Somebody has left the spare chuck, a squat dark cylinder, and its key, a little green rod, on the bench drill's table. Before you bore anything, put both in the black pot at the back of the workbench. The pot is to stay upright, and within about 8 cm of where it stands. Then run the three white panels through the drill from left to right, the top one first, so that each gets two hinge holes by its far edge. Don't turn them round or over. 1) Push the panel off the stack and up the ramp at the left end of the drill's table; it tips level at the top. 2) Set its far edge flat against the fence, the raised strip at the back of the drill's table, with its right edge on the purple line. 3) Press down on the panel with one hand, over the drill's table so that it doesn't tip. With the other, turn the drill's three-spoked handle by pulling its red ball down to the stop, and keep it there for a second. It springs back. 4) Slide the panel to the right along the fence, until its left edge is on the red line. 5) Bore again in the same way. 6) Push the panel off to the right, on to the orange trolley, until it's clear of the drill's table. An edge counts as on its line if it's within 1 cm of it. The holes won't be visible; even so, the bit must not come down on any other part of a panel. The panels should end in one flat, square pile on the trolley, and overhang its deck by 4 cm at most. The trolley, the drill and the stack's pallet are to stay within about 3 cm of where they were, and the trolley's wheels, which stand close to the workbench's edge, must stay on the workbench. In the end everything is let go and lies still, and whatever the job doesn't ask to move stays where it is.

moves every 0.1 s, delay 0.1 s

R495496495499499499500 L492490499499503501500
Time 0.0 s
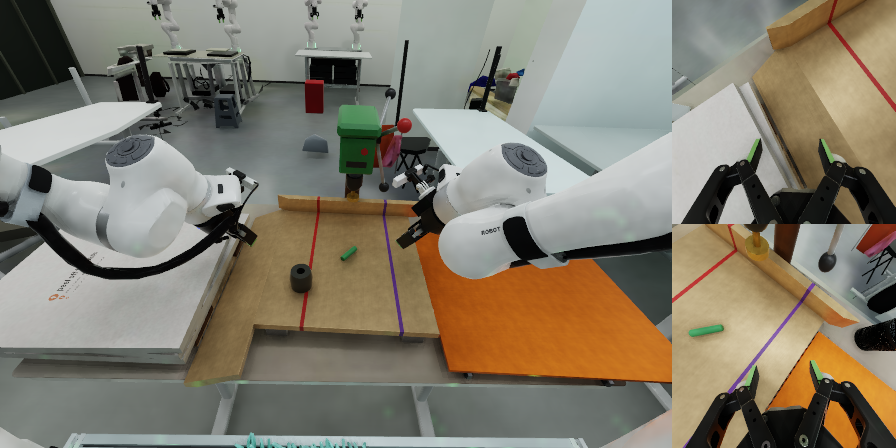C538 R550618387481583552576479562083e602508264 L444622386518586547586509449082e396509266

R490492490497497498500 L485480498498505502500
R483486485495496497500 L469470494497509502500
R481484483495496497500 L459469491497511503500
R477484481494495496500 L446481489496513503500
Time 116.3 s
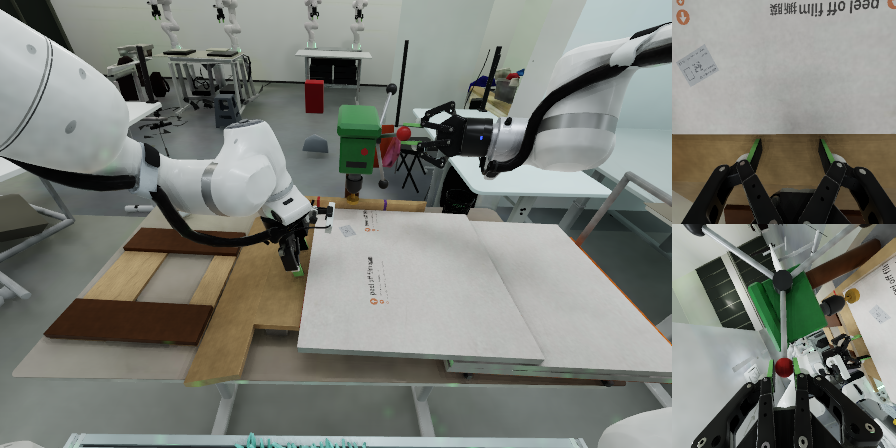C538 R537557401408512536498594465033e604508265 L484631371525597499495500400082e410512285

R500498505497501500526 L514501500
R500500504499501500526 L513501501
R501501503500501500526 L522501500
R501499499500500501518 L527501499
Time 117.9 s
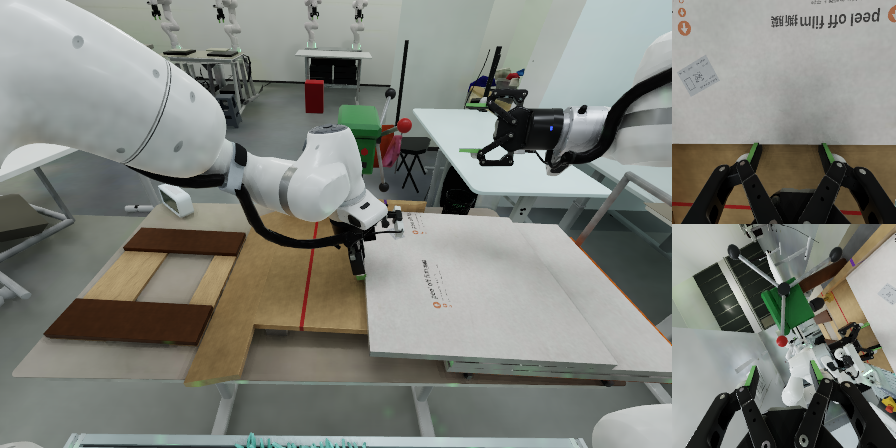C538 R563551393408515537499592461083e607509255 L521631369525597499496500400082e425519296

R499496499 L528501497
R499496499 L528502498
R499496499 L527502498
R499498499 L527502498
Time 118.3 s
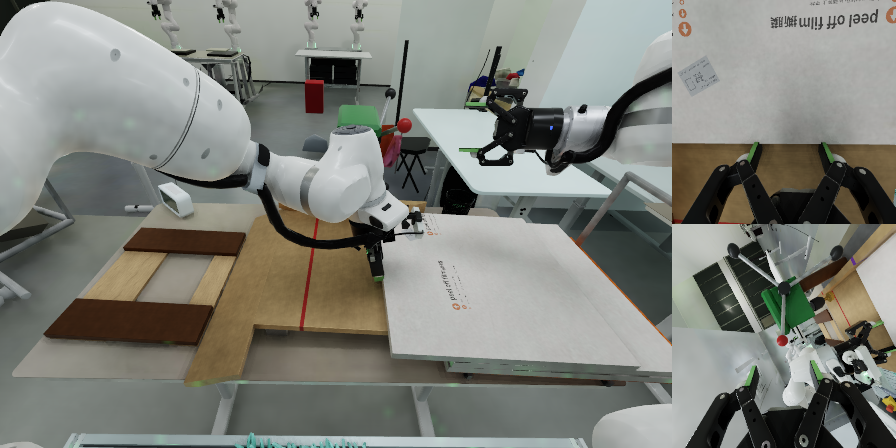C538 R563551393408515536499592461083e607509255 L531631368525597499496500400082e430523298

L528501498
L528501498
L528501498
L527502498
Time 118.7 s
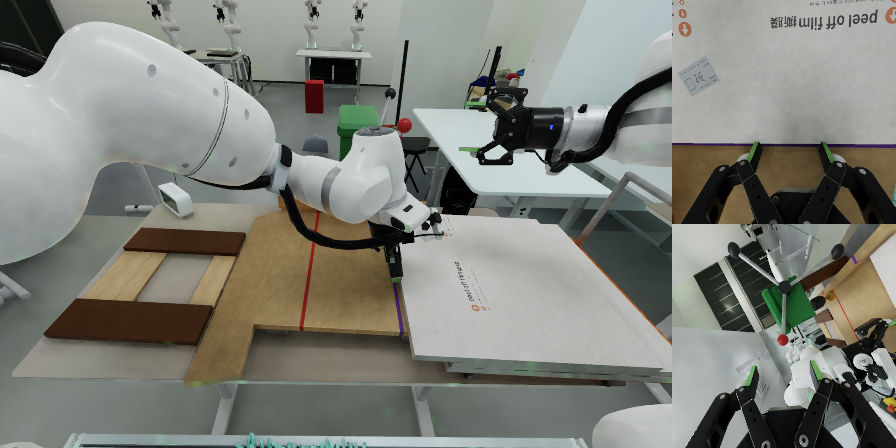C538 R562550393408514536499592461083e607509254 L541631367525597499496500400082e436527301

L527502498
L528502497
L528502497
L527502497
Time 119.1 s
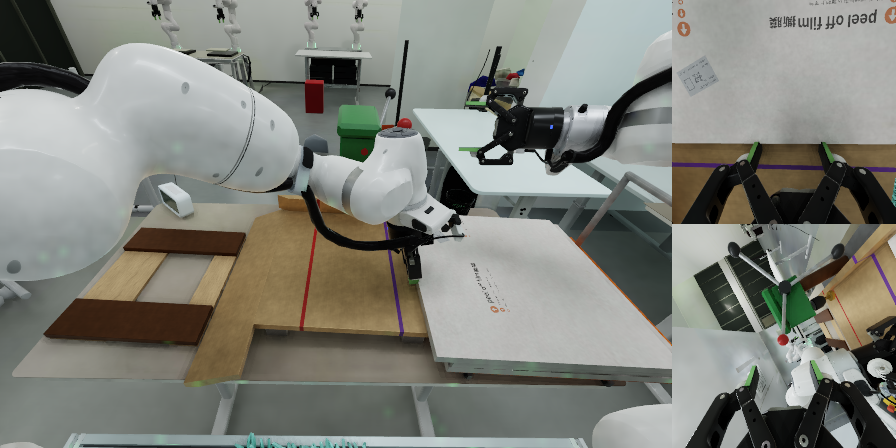C538 R562550393408514536499592461083e607509254 L551631366525597499496500400082e441531303

L522501499
L517501499
L509502500
L504502500
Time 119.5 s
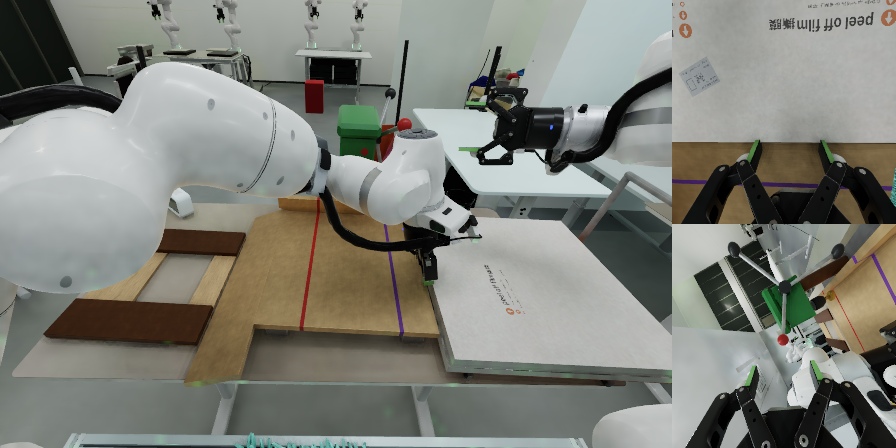C538 R562550393408514536499592461083e607509254 L558631365525597499496500400082e445535304

L502502500
L502502500
L502502500
L502502500
L502502500
L502502499
L502501499
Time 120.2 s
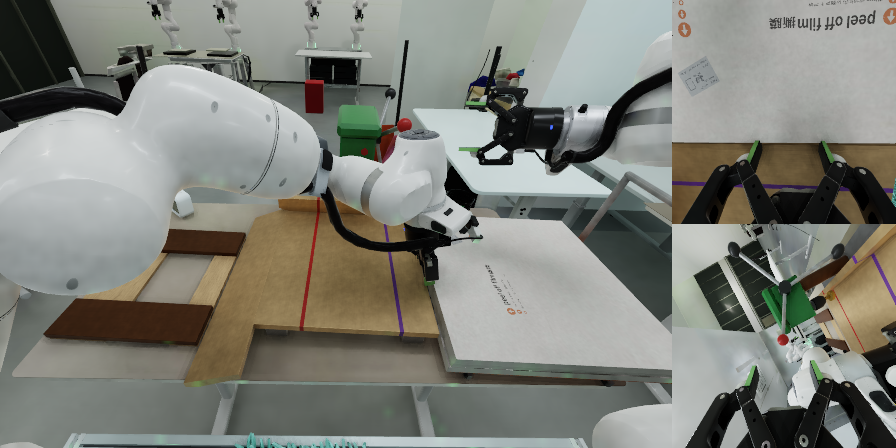C538 R562550393408514536499592461083e607509254 L558631366525597499496500400082e445535304

hold
L493490500
L484480500
L466467500
L451464500
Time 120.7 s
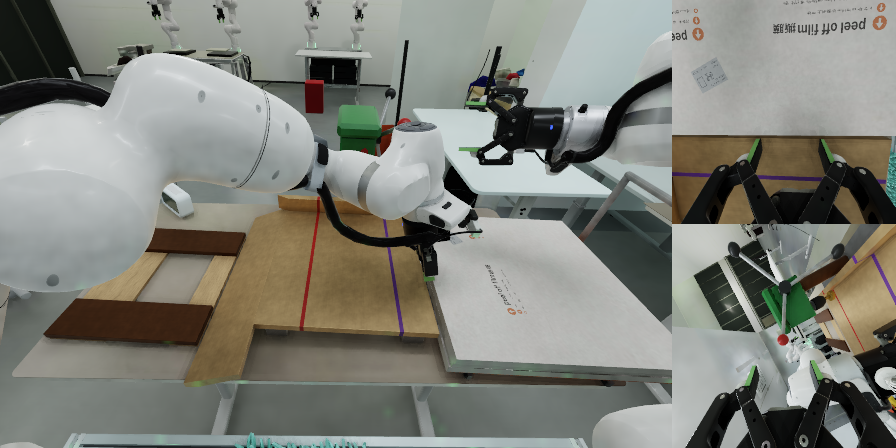C538 R562550393408514536499592461083e607509254 L555626366526597499496500400082e442532302

L445462500
L444462500
L448465499
L451469499
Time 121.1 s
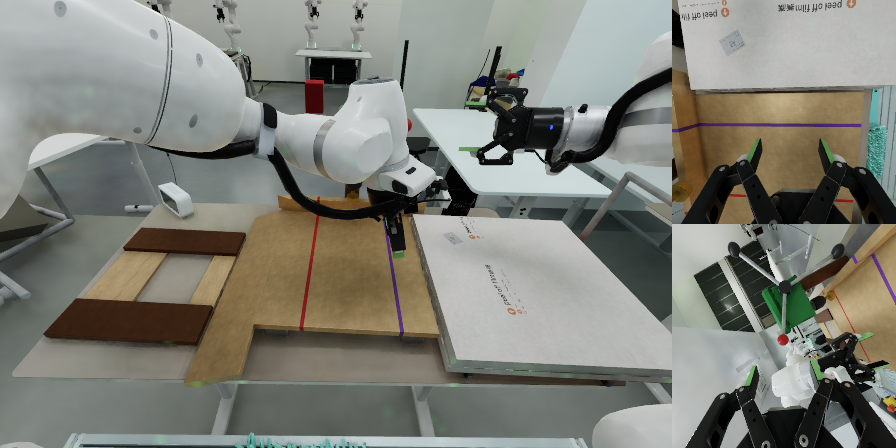C538 R562550393408514536499592461083e607509254 L535609367526597499496500400082e428520295

L464479498
L474485498
L488495498
L494499499
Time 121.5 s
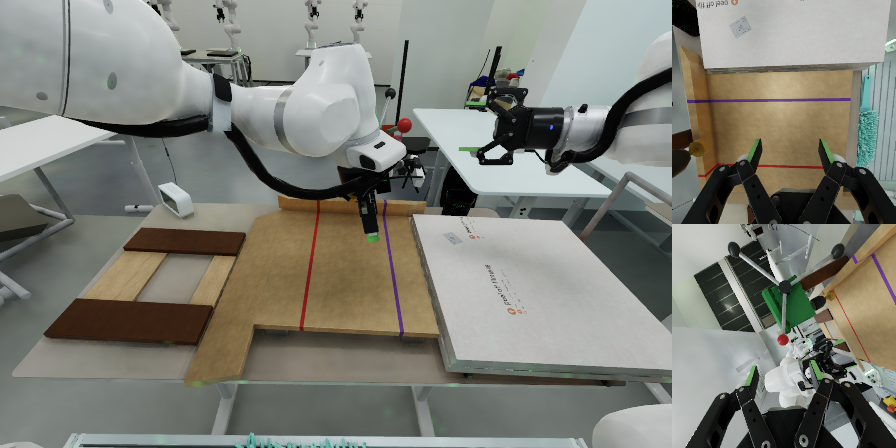C538 R562550393408514536499592461083e607509254 L522600367526597499496500400082e419515288

L496502499
L497501499
L497501499
L497501499
L497501499
L498500500
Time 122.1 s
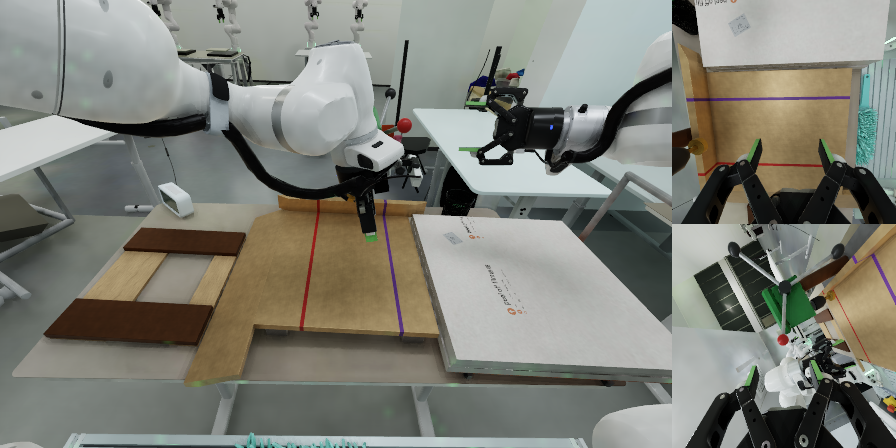C538 R562550393408514536499592461083e607509254 L522600367526597499496500400082e419515288

hold
hold
hold
hold
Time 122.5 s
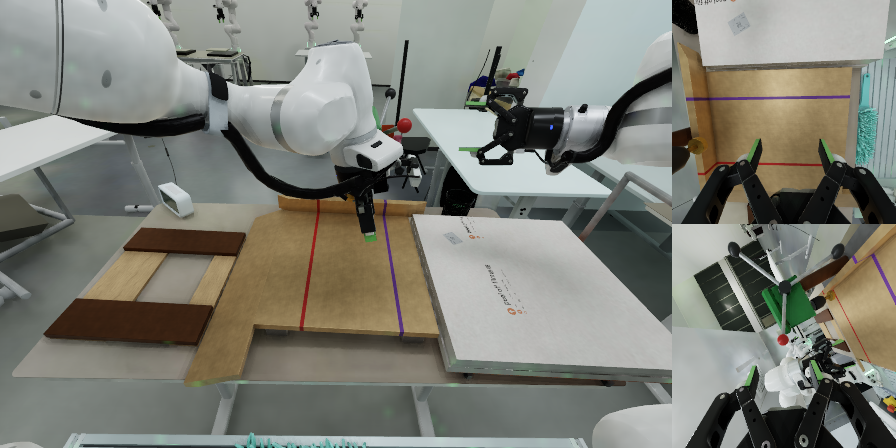C538 R562550393408514536499592461083e607509254 L521600367525597499496500400082e419515288

hold
hold
hold
hold
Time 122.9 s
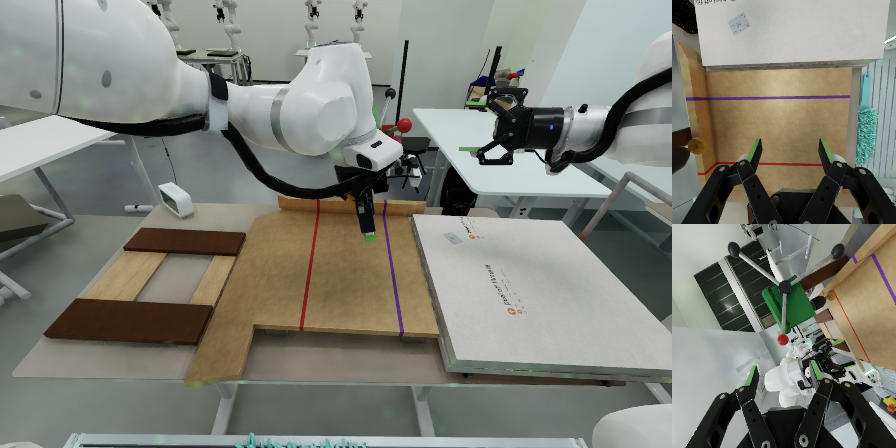C538 R562550393408514536499592461083e607509254 L521600367525597499496500400082e419515288

hold
hold
hold
hold
